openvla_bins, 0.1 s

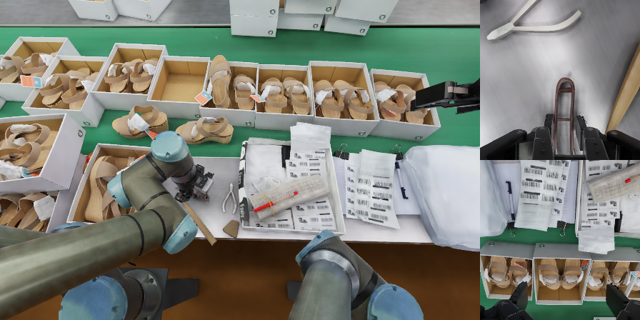R 385 -105 443, 2 -1 100, -100 -4 2, 87. L -158 109 783, 2 46 89, -47 79 -40, 28. Camera 757, -1 -46 -89

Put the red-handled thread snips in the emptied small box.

128 128 128 128 128 128 254 128 121 117 128 128 128 1
